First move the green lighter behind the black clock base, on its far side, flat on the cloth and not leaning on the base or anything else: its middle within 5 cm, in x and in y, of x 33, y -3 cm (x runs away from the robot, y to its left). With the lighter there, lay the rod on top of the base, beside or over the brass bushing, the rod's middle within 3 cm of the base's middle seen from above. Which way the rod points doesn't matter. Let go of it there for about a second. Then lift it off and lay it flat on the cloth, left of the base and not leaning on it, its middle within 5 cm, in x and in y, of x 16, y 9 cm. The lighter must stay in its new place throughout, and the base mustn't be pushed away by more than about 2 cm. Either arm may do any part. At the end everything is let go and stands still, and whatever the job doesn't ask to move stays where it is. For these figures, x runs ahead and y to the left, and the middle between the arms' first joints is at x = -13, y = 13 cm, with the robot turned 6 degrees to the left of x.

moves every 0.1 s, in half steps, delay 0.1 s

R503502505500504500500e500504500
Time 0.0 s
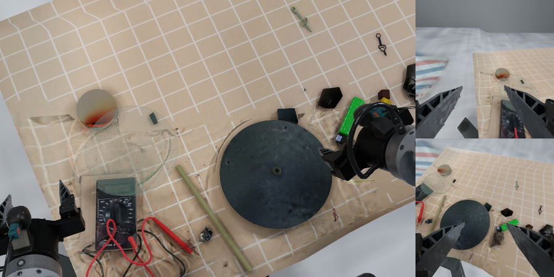C575 R550726314463583541576502565079e619610274 L431723289478557579596497529079e442648169

R512510518500514500500e496512499
R521522537499528502500e492524498
R528534549499540502500e488536499
R532542557498550501500e483546502
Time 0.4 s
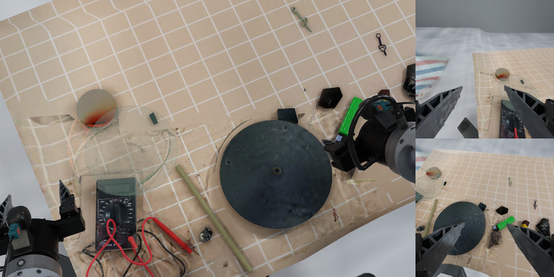C575 R553729318469583546585502553079e618613274 L431723289478557579596497529079e442648169

R534546557495556503500e476550506
R533550555495558503500e470552510
R530554548494558500500e462554517
R522554541492558500500e457554521
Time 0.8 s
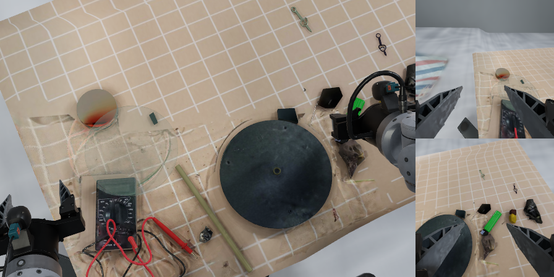C575 R563740328490586550599504513079e613623275 L431723289478557579596497529079e442648169

R513548535492554500500e454548525
R505540526492548498500e453540526
R499532520492542498500e455534527
R491524516494534500500e460526524
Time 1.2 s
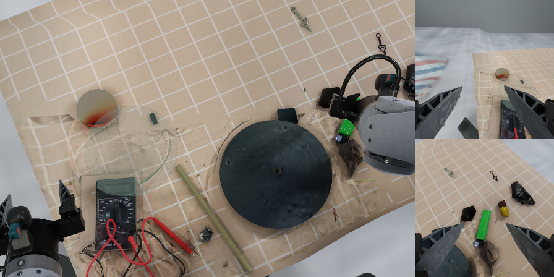C575 R567750333510589544596502473079e605632280 L431723289478557579596497529079e442648169

R490516512494524498500e467518520
R493508509496512499500e480510513
R494502507e492504506
hold
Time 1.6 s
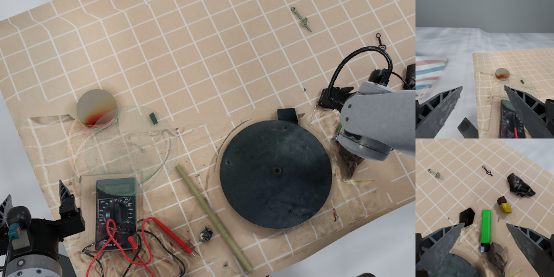C575 R566753335517591538591500459079e599635283 L431723289478557579596497529079e442648169

hold
hold
hold
R499508496500502500461
R497514489500502500461
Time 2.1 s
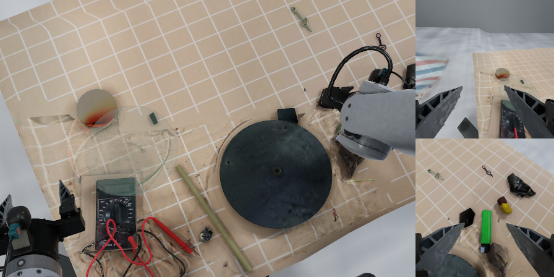C575 R566753335517591538591500459072e599635283 L431723289478557579596497529079e442648169

R495514486500500500476
R499516487500500500495
R503516490
R503516490
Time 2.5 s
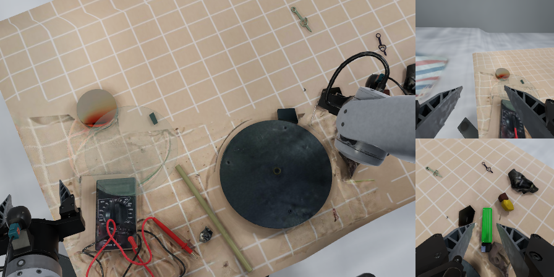C575 R566756334517591539591501458041e598637282 L431723289478557579596497529079e442648169

R500514492
R500514494
R501514496
R503512497
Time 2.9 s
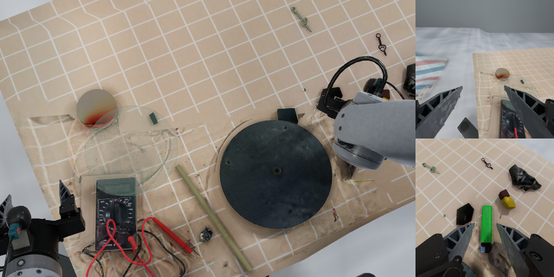C575 R565758333517591539591501458041e596638282 L431723289478557579596497529079e442648169

R502510494
R502510494
R502510494499500498500
R501508496
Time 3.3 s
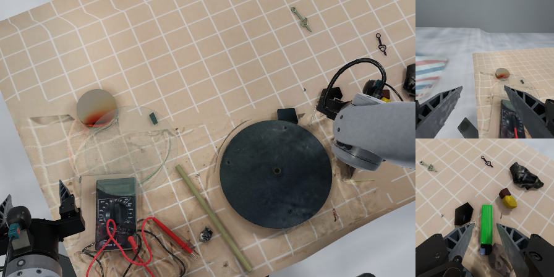C575 R566760333517590539591501458041e595640282 L431723289478557579596497529079e442648169

R499506496
R501506498
R500506500
R500508500
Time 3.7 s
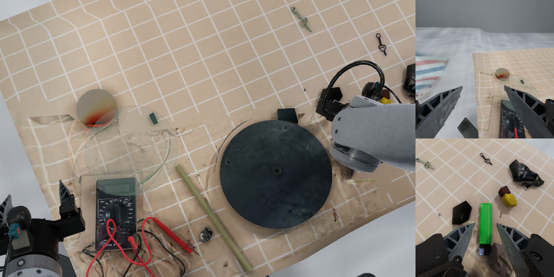C575 R566761332518591538590500457041e594640282 L431723289478557579596497529079e442648169

R500506500
R500506500
R500506500
R498506499
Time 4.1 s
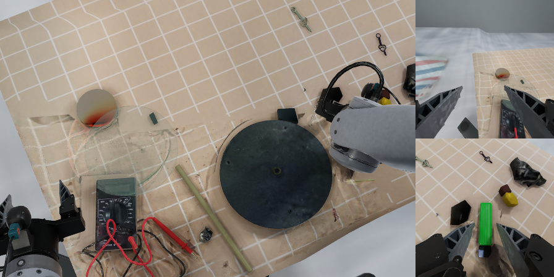C575 R566762332518591538590500457041e593641281 L431723289478557579596497529079e442648169

R498506499
R498504499
R500502500
hold
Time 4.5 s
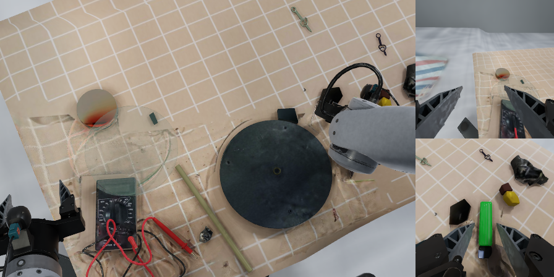C575 R566763332518591538590500457041e593642281 L431723289478557579596497529079e442648169

hold
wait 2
R500500500500500500460
R500500500500500500460
R500500500500500500475
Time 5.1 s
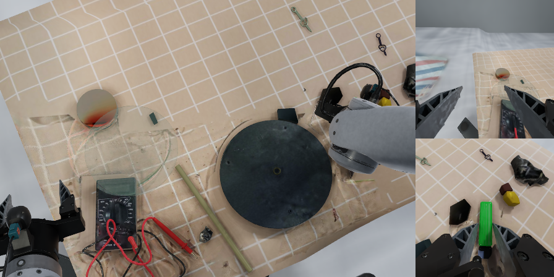C575 R566763332518591538591500458024e593642281 L431723289478557579596497529079e442648169

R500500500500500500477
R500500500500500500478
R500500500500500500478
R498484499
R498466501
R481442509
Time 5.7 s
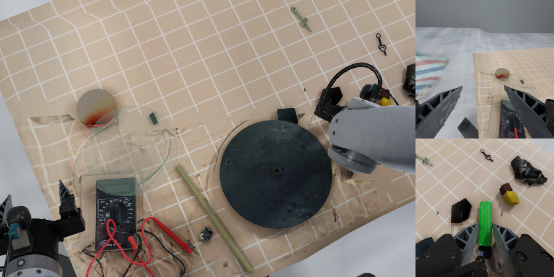C575 R565762332518591538591499458023e594641282 L431723289478557579596497529079e442648169

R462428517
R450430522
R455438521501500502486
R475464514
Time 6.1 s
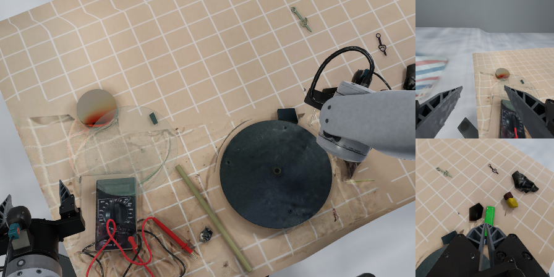C575 R558749333519591538591499458000e597636284 L431723289478557579596497529079e442648169

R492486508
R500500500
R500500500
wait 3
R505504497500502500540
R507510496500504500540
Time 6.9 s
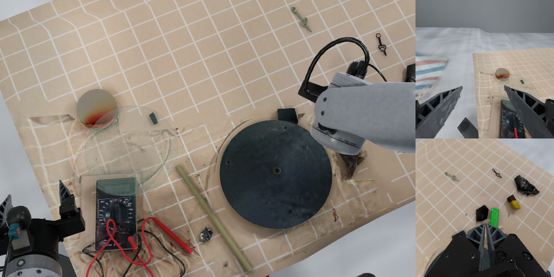C575 R556746335518591538591500458006e597635285 L431723289478557579596497529079e442648169

R510514492500506500539
R509512490500506500519
R508512492500506500506
R506510493500506500500
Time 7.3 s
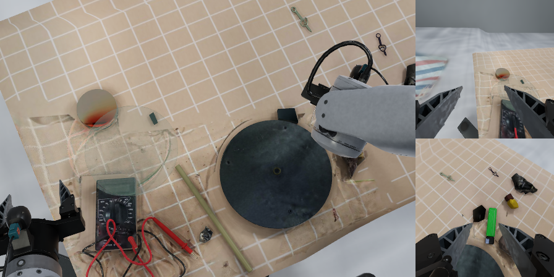C575 R558748334519590538589500455049e597636285 L431723289478557579596497529079e442648169

R506510493500506500500
R506510493
R506508493498504499500
R504508493498506499500
